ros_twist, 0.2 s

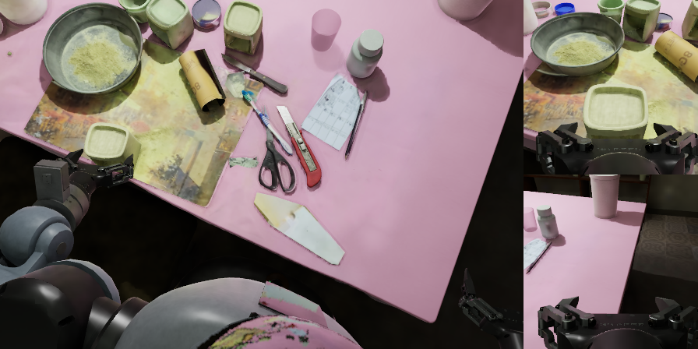R 298 -331 163, 79 20 -58, 25 -97 0, 103. L 225 435 72, 64 21 -74, 31 -95 0, 103. Camera 116 37 977, 21 10 -97, 41 -91 0

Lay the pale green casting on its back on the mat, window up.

right_twist: {linear: {x: 0.000, y: 0.000, z: 0.000}, angular: {x: 0.00, y: 0.00, z: 0.00}}
right_gripper: {position: 0.103}
left_twist: {linear: {x: 0.021, y: 0.005, z: -0.022}, angular: {x: -0.01, y: -0.01, z: 0.01}}
left_gripper: {position: 0.103}
